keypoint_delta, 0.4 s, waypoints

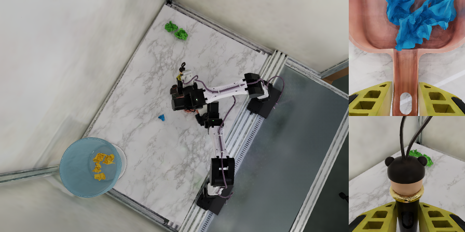R 40 1148 370, -22 37 90, 97 2 23, 22. L 147 1308 190, -24 91 32, 86 5 51, 25. Camera 1344, 0 99 14, 100 0 0

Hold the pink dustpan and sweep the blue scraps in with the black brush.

R501504498524507504480504495 L500486495486495501505496512
